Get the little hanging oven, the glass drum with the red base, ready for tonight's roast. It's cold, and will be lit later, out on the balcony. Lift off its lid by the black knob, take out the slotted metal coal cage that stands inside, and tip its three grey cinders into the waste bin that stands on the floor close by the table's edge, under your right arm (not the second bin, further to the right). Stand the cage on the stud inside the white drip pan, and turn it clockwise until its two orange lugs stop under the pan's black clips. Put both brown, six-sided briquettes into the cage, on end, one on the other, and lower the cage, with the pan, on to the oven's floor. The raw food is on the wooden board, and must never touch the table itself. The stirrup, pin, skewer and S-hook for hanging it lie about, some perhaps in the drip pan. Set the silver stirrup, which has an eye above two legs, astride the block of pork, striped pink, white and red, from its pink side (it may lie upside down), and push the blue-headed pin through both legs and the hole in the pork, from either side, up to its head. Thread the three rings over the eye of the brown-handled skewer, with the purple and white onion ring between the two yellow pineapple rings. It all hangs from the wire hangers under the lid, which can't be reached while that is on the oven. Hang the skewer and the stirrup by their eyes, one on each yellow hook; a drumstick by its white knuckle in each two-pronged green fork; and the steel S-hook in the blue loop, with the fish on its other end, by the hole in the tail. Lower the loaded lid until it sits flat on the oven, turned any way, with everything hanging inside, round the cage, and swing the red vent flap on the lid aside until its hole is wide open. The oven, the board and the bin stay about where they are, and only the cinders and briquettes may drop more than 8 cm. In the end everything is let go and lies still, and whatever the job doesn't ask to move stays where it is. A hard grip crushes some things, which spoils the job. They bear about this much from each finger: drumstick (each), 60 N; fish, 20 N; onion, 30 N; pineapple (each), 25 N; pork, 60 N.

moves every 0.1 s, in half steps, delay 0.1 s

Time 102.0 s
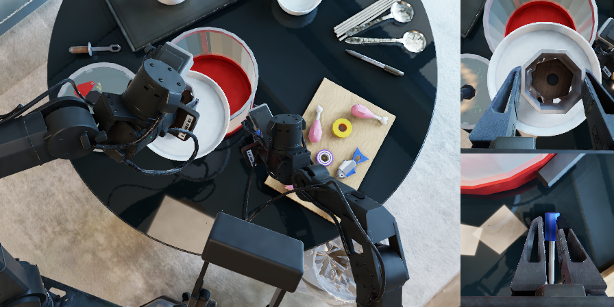C581 R515740302476582553591500541011 L480671307529579553587502450050

L520488531506498493490
L516484526506498493490
L513482523505498492490
L512480521505498492490
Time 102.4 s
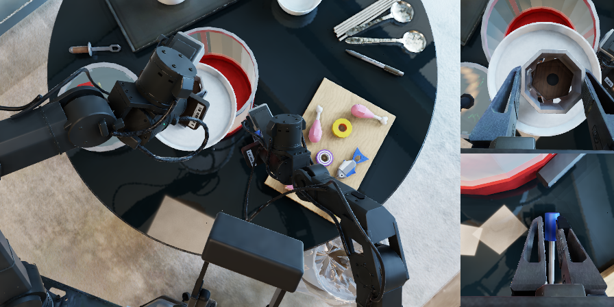C581 R515740302476582553591500541011 L483673310529580553586502450050

L510480520505496492490
L511480519505496492490
L511480519505498492490
L510478515505498492490
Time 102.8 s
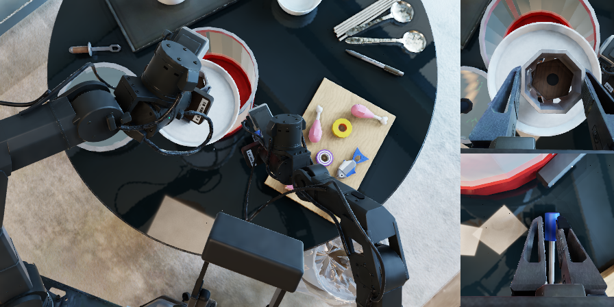C581 R515740303476582553591500541011 L485674313529580553586502450050

L505474513507498491490
L503472509507498491490
L501472508505496492490
L500472506505496492490
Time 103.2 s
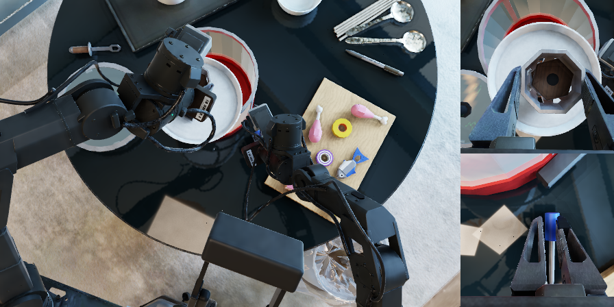C581 R515740303476582553591500541011 L486675313529579553586502450050

L500472506505498492490
L500476506504498494490
L501486502
L503496501
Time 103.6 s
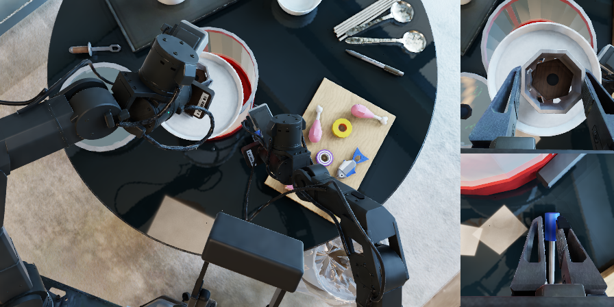C581 R515740303476582553591500541011 L485671314531577555587500451050

hold
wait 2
R498470501 L509498524502500499490
R496440501 L517496551
R496444501 L514498548
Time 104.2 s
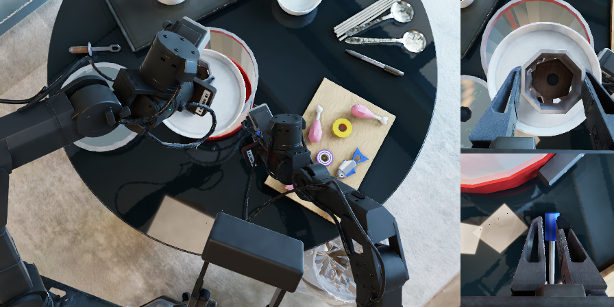C581 R514738301476583550591501542011 L488671319532577556587500450050

R492428496508492504490 L508506546502496499490
R492426479505482502490 L511510547
R494446479503484501490 L508508538504498499490
R493458469503478501490 L500524517
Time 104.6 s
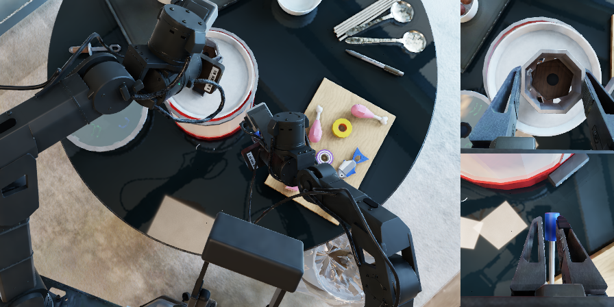C581 R513727298471582550586500551011 L490672326532575557588499452050

R495464451503468501490 L497534503
R504478435500464500490 L494556500
R511478436501466502490 L492572501
R514486457501478502490 L491558499
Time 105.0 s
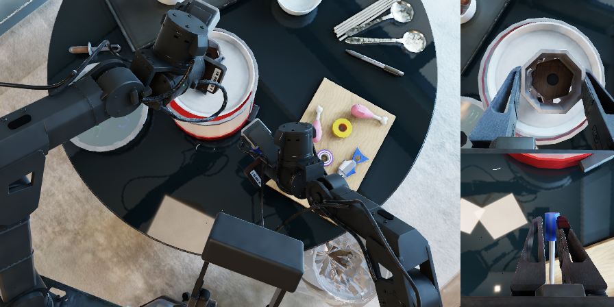C581 R512724288460582542573500569011 L490681327533575558587499451050

R517494453500478500490 L493560498
R518498444502472499490 L496564501
R517496449500478500490 L496560500
R521502447501478502490 L493566498
